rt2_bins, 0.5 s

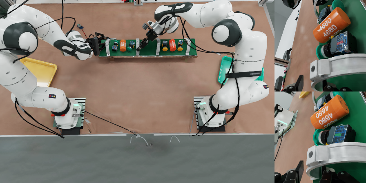R 432 7 108, -49 72 -49, 71 0 -70, 36. L 510 245 121, 54 -71 -46, -63 2 -78, 36. Camera -178 14 1068, 27 0 -96, -1 -100 -1

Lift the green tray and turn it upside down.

0 135 110 134 126 129 128 155 119 136 134 128 127 127 152
